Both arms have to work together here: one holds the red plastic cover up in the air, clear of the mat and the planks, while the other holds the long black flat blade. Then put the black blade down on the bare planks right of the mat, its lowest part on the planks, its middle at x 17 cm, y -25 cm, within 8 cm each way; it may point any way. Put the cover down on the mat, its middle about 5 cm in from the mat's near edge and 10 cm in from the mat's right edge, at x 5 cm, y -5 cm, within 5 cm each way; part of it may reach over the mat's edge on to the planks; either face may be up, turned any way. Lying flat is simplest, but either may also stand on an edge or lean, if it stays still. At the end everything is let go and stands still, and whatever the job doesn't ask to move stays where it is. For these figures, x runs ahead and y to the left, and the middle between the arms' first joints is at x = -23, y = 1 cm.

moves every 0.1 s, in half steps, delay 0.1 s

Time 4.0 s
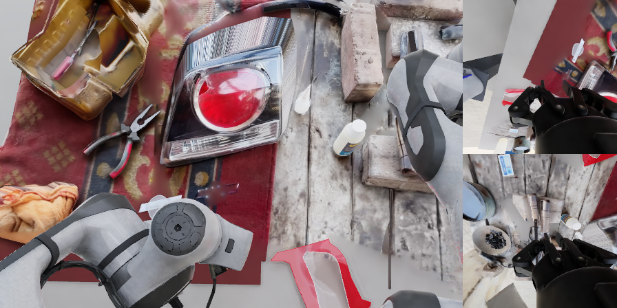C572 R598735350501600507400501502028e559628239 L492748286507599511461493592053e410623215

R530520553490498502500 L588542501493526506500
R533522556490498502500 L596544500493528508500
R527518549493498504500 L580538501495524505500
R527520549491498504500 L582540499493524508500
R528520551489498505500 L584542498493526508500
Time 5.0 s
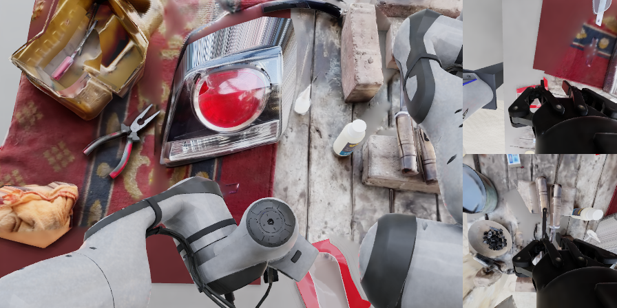C572 R607746363501600496400502502028e562641260 L518763283503600502490498600053e428631237

R516540535 L547544502495516507500
R508532529 L533546503497510505500
R505522523 L526544505497506505500
R502516520 L522540506
R502512520 L520534506
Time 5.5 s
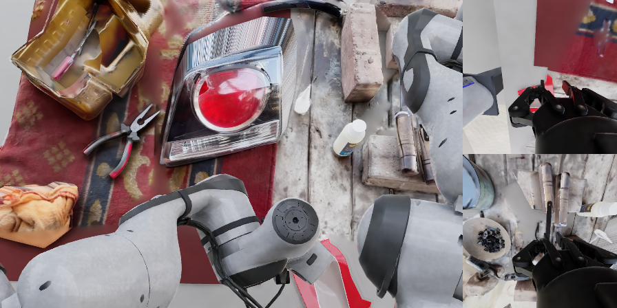C572 R609754366501600493400501502028e564647266 L523771282500600499497501600053e435637243

R502510520 L520528508
R502510520 L518522508
R502510520 L518520508
R503510522 L516520509
R505508521 L516520509
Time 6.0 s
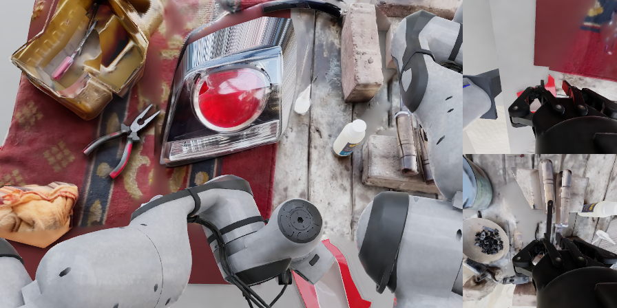C572 R609757366501600493400501502028e564648267 L524775282500600498498502600053e438640246

R505506521 L516516509
R504502520 L514510509
R502498520 L512504510
R502496520 L510502508
R502496520 L510500508
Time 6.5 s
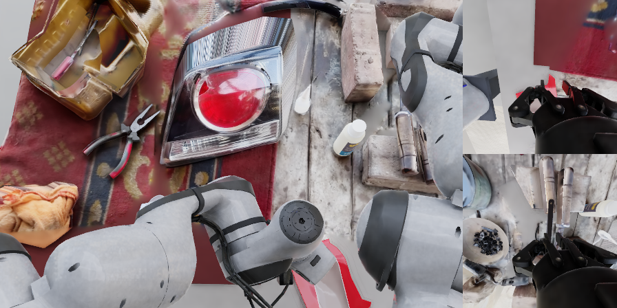C572 R609758366501600493400501501028e564649268 L525777282500600498498502600053e439641247

R502496518 L510500506
R503498516 L507502503
R502498510 L502502502
R501500506
hold
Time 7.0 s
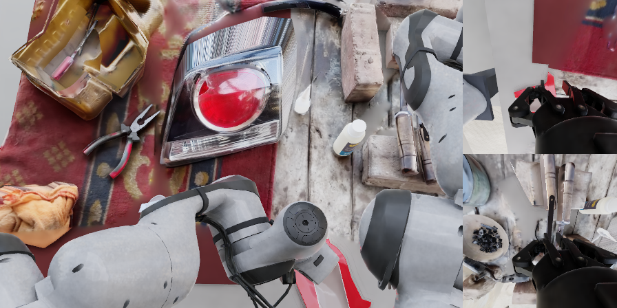C572 R609757368499600495400499501028e565650268 L526778283500600500498500600053e440641247

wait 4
R499512496500502498500 L500516500
R499524496 L498528500
R499530494 L498538498
R499526494 L498532498
R496524493 L500530498
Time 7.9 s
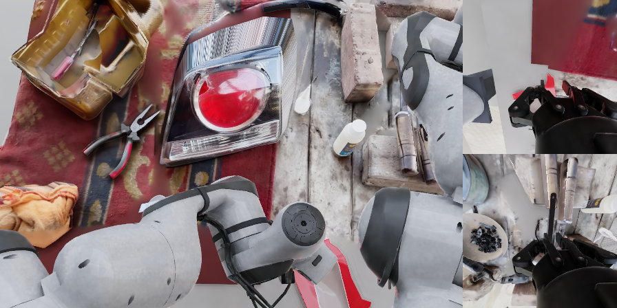C572 R610760369500600495400500501028e565651269 L526781283500600500498500600053e441643248

R496520491498504500500 L500524498
R496518491 L502522500
R496518491 L502520500
R496516493 L502520500502500500500
R496516493 L502520502
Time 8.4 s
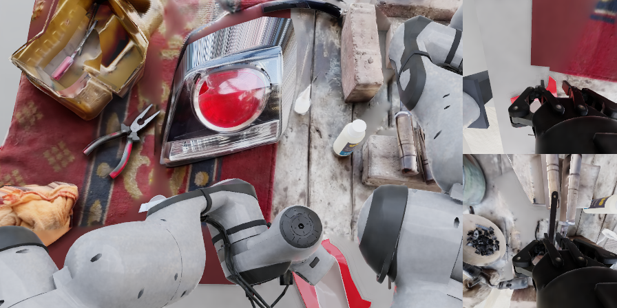C572 R609764369500600494400500501028e565652270 L526786283500600500498500600053e442645249

R496514491 L502518500
R496510491 L500512500
R496506491 L500506500
R496504491
R496502491
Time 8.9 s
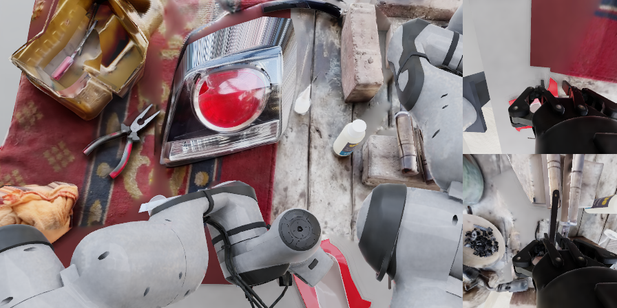C572 R609765369500600494400500501028e565653271 L526788283500600500498500600053e443646250

R496500491
R496500493
R496496493
R497494495
R497492495
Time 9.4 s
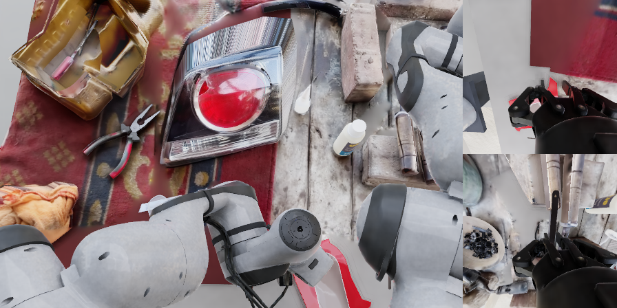C572 R609766368500600494400500502028e565653271 L526788283500600500498500600053e444646250

R499492496
R499494496
R500496498
hold
hold
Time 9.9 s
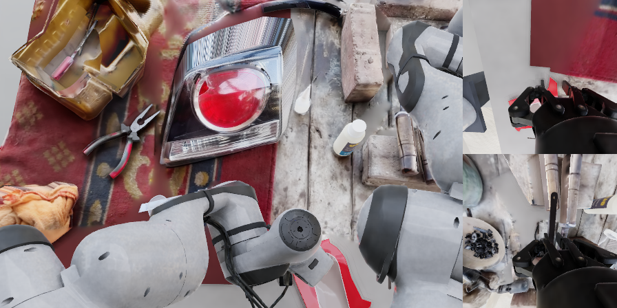C572 R609765368499600494400499503028e565652270 L526788283500600500498500600053e444646250

hold
hold
R502502500500500498472 L500500500500500500460
R502502500500500498472 L500500500500500500460
R502502500500500498474 L500500500500500500460
R502500502500500498484 L500500500500500500462
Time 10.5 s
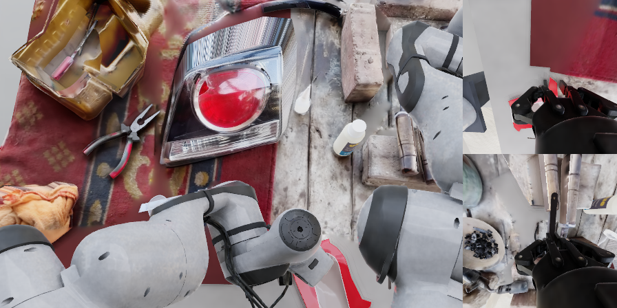C572 R609765367499600494400499503014e565652270 L526788283500600500498500600029e444646250

R502500502500500498486 L500500500500500500472
R502500502500500498486 L500500500500500500477
R502500502500500498486 L500500500500500500478
L500500500500500500478
hold
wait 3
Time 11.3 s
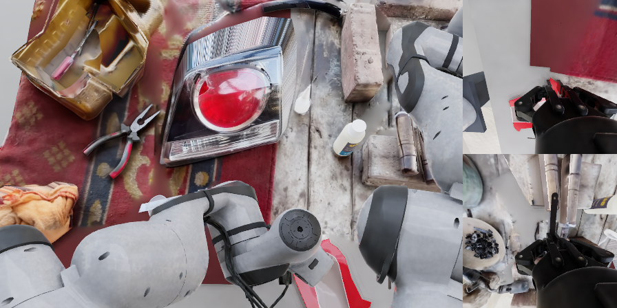C572 R609765367500600494400500503014e565652270 L526788283500600500498500600023e444646250

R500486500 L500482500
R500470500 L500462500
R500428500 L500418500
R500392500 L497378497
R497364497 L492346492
